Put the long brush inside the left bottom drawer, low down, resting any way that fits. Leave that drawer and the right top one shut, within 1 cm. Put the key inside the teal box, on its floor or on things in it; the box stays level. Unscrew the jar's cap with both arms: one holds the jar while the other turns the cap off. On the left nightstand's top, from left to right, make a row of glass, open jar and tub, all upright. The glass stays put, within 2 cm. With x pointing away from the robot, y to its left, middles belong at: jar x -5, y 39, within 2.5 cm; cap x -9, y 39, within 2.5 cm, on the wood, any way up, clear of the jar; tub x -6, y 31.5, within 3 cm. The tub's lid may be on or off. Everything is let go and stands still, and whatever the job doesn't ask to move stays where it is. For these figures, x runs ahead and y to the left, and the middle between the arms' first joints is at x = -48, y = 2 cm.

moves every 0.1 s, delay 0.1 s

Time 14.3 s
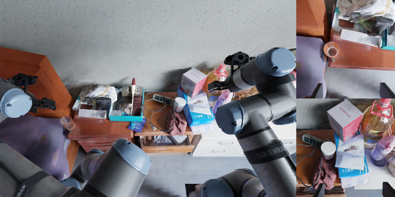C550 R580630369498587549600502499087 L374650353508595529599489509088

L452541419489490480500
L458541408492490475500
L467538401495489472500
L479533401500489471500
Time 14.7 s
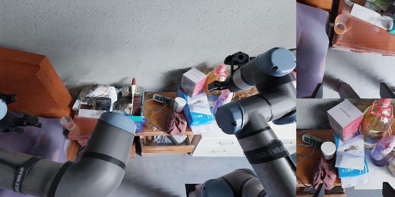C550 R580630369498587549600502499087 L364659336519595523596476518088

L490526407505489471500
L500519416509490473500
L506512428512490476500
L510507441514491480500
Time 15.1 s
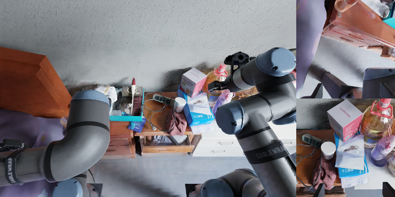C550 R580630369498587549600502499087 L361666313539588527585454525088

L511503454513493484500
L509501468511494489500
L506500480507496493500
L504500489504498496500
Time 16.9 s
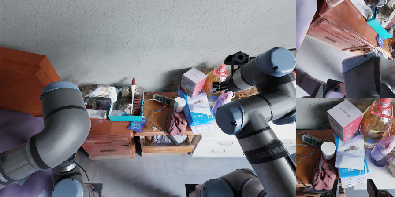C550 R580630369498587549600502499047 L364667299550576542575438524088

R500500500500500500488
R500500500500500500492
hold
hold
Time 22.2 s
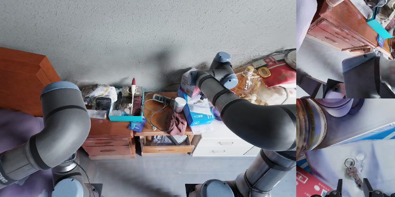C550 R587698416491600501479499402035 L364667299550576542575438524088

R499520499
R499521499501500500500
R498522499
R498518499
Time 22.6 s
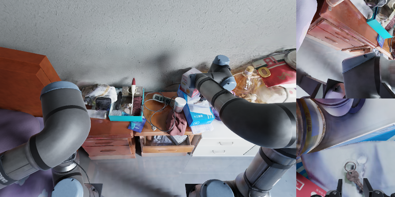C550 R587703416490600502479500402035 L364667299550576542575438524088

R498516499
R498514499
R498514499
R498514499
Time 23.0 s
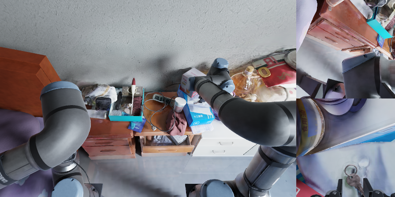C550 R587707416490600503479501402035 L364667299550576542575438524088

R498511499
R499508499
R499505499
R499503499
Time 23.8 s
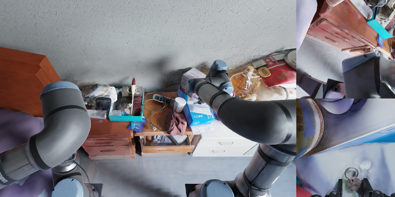C550 R586709416490599503479501402032 L364667299550576542575438524088

R499501498499500500472
R500501498499500500478
R500501498499500500478
R500501498499500500478
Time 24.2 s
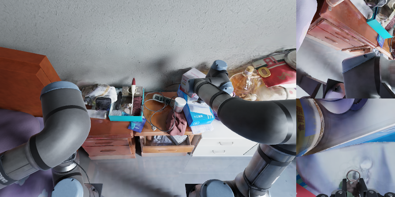C550 R586709416490599503480501402022 L364667299550576542575438524088

R500501498
R500501498
R500501498
R500501498
R500495498
R501489498
R501485498
R501480496
R502478494
R502477492
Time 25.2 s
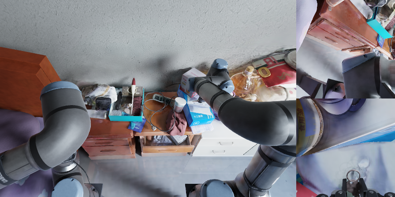C550 R586707415490600502480500402022 L364667299550576542575438524088

R501479488
R500480485
R500482482
R499484479
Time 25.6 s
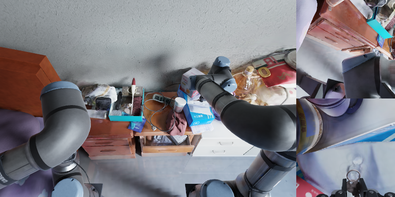C550 R587702413490600502480500402022 L364667299550576542575438524088

R499485478
R499488481
R499489482
R499489483
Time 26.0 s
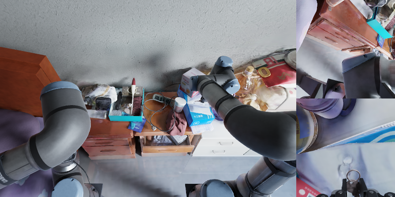C550 R587698408490600502480500402022 L364667299550576542575438524088

R499490483
R499490483
R499491484
R499492485
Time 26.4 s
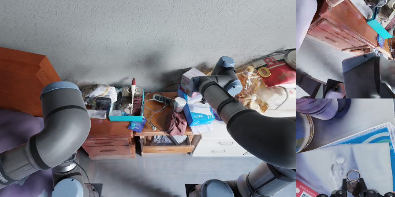C550 R587696404490600502480500402022 L364667299550576542575438524088

R499492486
R499493488
R499494489
R499494490
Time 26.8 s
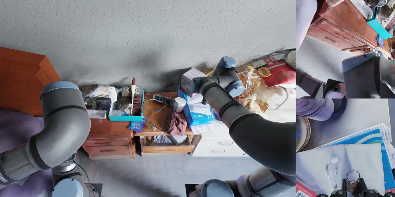C550 R587694401490600502480500402022 L364667299550576542575438524088

R499495491
R499495491
R499496492
R499496493
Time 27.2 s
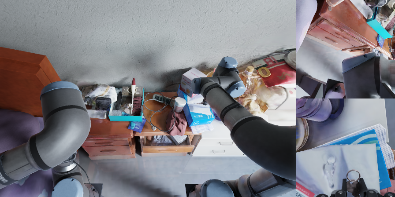C550 R587693399490600502480500402022 L364667299550576542575438524088

R499496493
R499497494
R500497494
R500497495
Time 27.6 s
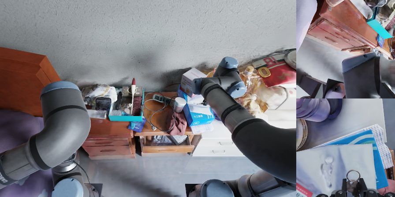C550 R587692398490600502480500402022 L364667299550576542575438524088

R500497495
R500497495
R500497495
R500497495
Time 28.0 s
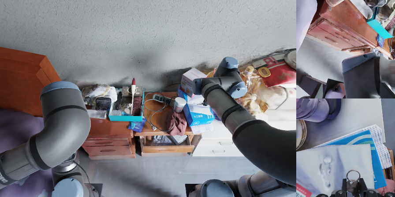C550 R587692397490600502480500402022 L364667299550576542575438524088

R499498495
R499498495
R499498495
R499498495
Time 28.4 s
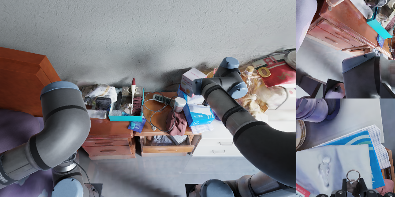C550 R587691396490600502480500402022 L364667299550576542575438524088

R500498496
R500498497
R500499498
R500499498
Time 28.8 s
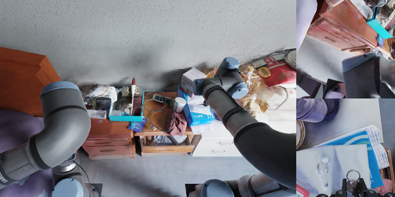C550 R587691396490600502480500402022 L364667299550576542575438524088

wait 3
R497499501500498500490
R490499506500494500490
R478499515501486499490
R463500526501477499490
R446501537501468498490
R429502545501459498490
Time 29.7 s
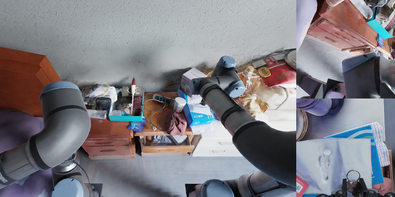C550 R582691398490600502489501401022 L364667299550576542575438524088

R411503551502450498490
R393505553502443498490
R377507552502437498490
R401506539502450498490
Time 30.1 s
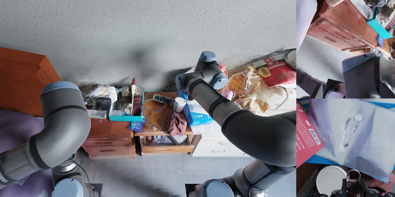C550 R562691409492600500528502404022 L364667299550576542575438524088

R390508534502447498490
R378511529502443498490
R401509521501455498490
R385512517501448498490
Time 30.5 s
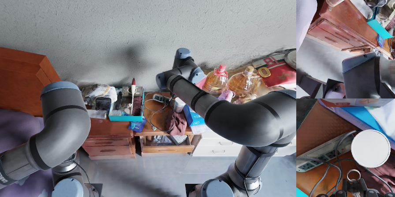C550 R535693418494600498567503426022 L364667299550576542575438524088

R373515510501444498490
R396512506501455499490
R382515500501450499490
R374517492501447499490
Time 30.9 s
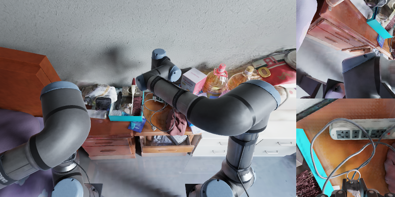C550 R507696420496600497592502461022 L364667299550576542575438524088

R399514491501457499490
R390517484501454499490
R388518477501453498490
R383520471501451498490
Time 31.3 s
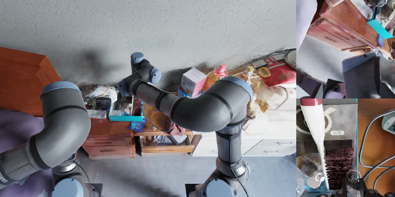C550 R481700417498600496600502499022 L364667299550576542575438524088

R385521466501451498490
R396520465500456499490
R414517468500463499490
R437513475500473499490
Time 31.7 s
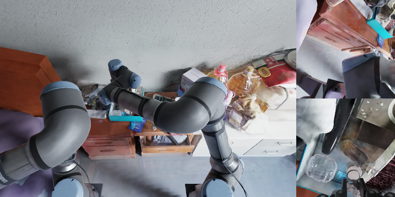C550 R454704409501600497593500537022 L364667299550576542575438524088

R460509484500482499490
R477505491500490500490
R488503495500495500490
R494502498
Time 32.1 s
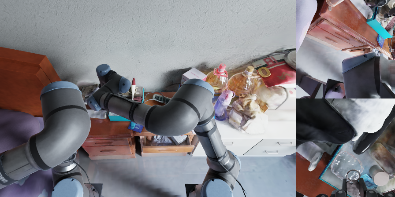C550 R442706404502600497585500553022 L364667299550576542575438524088

R497501499
R498501500
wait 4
R500506500
R500512500
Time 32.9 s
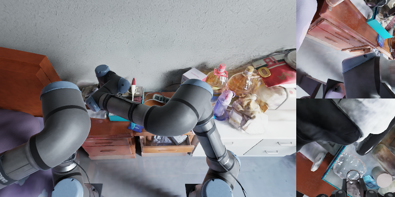C550 R441707403502600497584500554022 L364667299550576542575438524088

R500518500
R501520499
R501522499
R501523499
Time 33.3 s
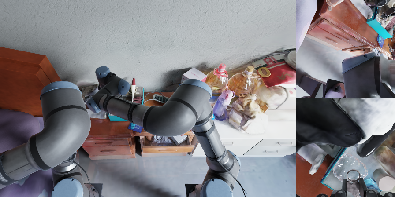C550 R441710404502600497584500554022 L364667299550576542575438524088

R501521499
R501519499
R501517499
R502516499
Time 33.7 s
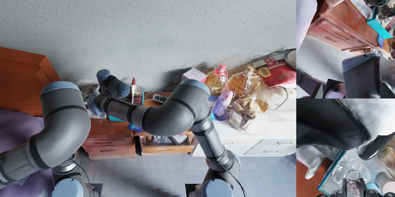C550 R441715404502600497584500555022 L364667299550576542575438524088

R502515499
R502512499
R501508499
R501505499
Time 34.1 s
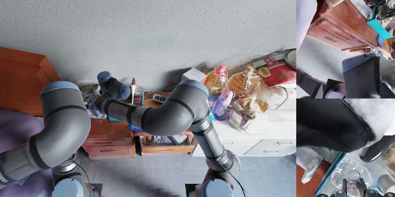C550 R441718404502600497584500555022 L364667299550576542575438524088

R501503500
R501502500500500500514
R501501499500500500514
R501501499500500500514
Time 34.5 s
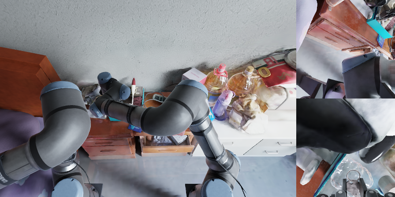C550 R441719404502600497584500555022 L364667299550576542575438524088

R502501499500500499514
R502501499500500499514
hold
hold
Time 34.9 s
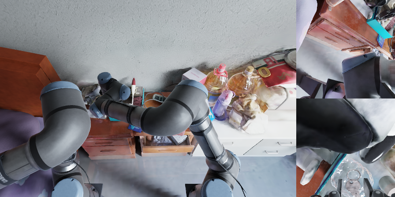C550 R441719403502600497584500555036 L364667299550576542575438524088

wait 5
R500494499
R500488499
R500482498
R499478499
R499476496
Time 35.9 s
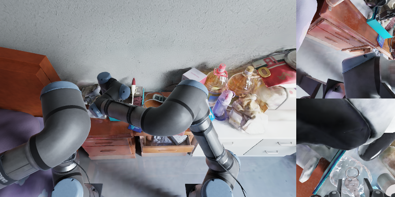C550 R442718403503600497584499555036 L364667299550576542575438524088

R499476493
R500476490
R500476489
R500476488
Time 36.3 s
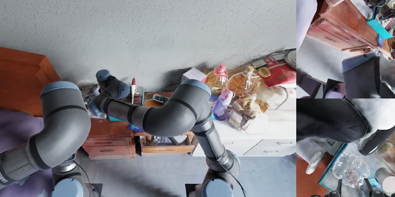C550 R442713401503600497584499555036 L364667299550576542575438524088

R501477486
R501478485
R501479485
R501484488
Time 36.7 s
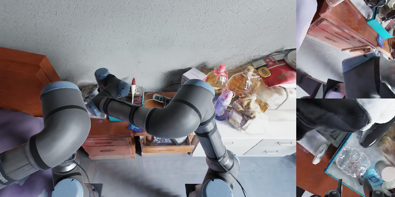C550 R442708398503600497584499555036 L364667299550576542575438524088

R500488492
R500493495
R500495498
R500497499
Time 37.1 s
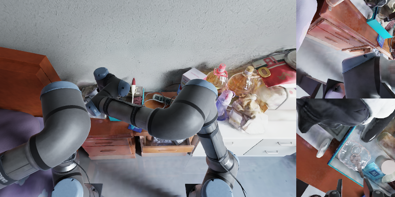C550 R442705396503600497584499555036 L364667299550576542575438524088

R499497499
R499498500
R499498500
R499498500
R499498500
R499498500
R499498500
R499498500
R499498500
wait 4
